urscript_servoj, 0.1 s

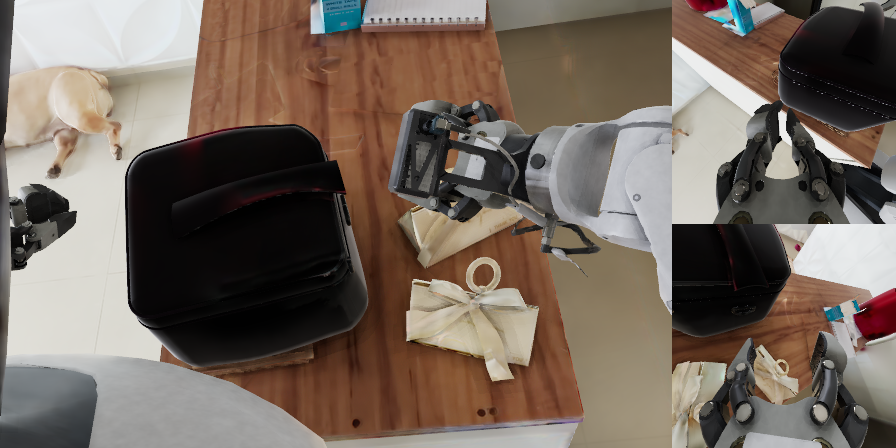R joints -69 -36 78 -115 -60 -50 18, 434 -142 158, 44 81 -39, 83 -20 51, 76. L joints 106 -55 -115 -132 29 -34 -50, 364 225 151, 64 -65 -41, -71 -70 1, 4. Camera -7 -202 703, 54 20 -82, 11 -98 -16
servoj([-1.2029, -0.6234, 1.3640, -2.0121, -1.0435, -0.8663, 0.3115]) # right
rq_move(95) # right
servoj([1.8551, -0.9601, -2.0000, -2.3093, 0.5074, -0.5954, -0.8663]) # left
rq_move(247) # left

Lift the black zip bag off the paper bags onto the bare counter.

servoj([-1.0782, -0.6474, 1.2697, -1.9170, -1.2516, -1.0008, 0.0930]) # right
rq_move(97) # right
servoj([1.8897, -0.9777, -2.0021, -2.2745, 0.5134, -0.7205, -0.8124]) # left
rq_move(249) # left
